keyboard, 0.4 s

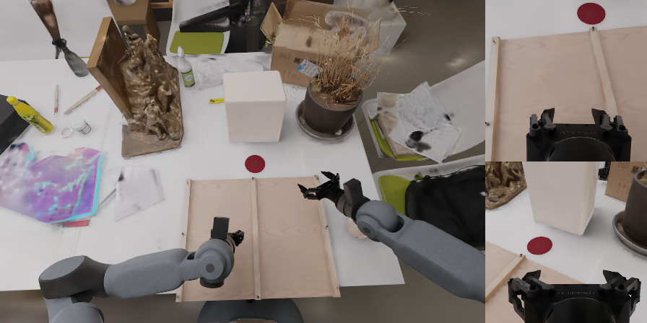R 230 845 370, -38 62 69, 88 1 47, 102. L -61 900 194, 6 90 44, 99 -1 -11, 64. Camera 1000, -1 89 46, 100 2 0

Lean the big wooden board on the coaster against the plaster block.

R> d38 r17 s25 i1 q1 j1 L> d42 f13 s3 k1 q3 x7
